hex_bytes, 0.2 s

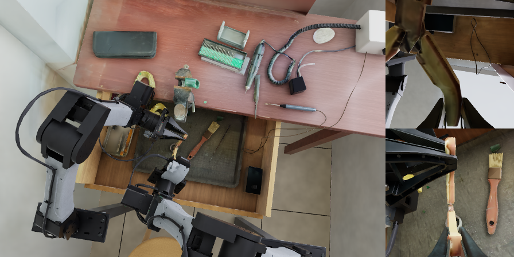R -61 908 87, 19 56 81, 88 26 -39, 9. L -35 901 163, 89 24 -37, 35 13 93, 16. Camera 871, 0 98 20, 100 0 0

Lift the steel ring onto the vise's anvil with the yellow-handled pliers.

8967D17EE8328A581BFFF73F8327D97CC8118A3FFF
